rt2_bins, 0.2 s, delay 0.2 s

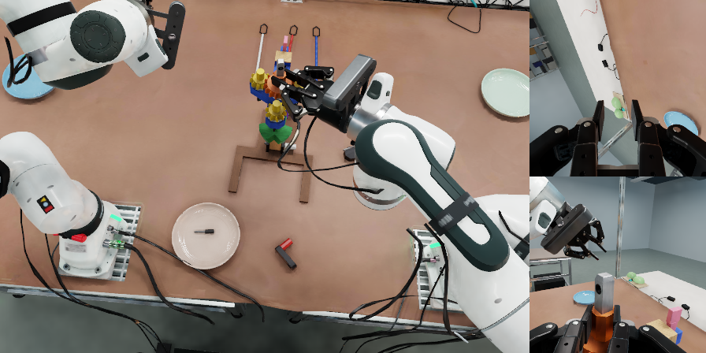R 213 19 503, 54 83 -14, 84 -54 2, 25. L 350 321 502, 75 13 -65, -66 23 -72, 32. Camera -283 21 1153, 39 2 -92, 8 -100 1

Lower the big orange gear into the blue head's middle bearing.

0 128 128 125 128 128 128 255 128 128 128 128 128 128 163
